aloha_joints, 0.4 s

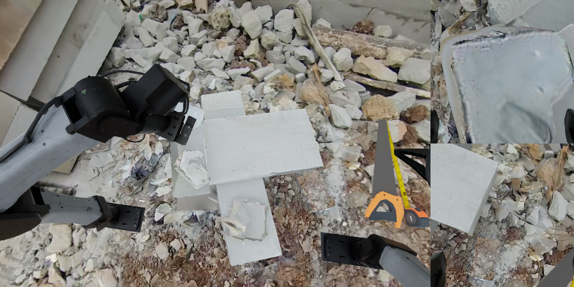R joints -12 67 87 -81 -29 -42, 244 -368 419, 51 39 -76, 61 -79 1, 98. L joints -48 94 100 -77 -17 -25, 272 170 357, 43 -5 -90, -32 -94 -10, 97. Camera 61 -2 822, 32 11 -94, 13 -99 -7
[-0.840, 1.640, 1.751, -1.340, -0.290, -0.441, 0.99, -0.207, 1.165, 1.519, -1.418, -0.508, -0.729, 0.99]

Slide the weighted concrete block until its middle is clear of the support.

[-0.868, 1.676, 1.901, -1.509, -0.272, -0.461, 1.00, -0.207, 1.165, 1.519, -1.418, -0.508, -0.729, 1.00]
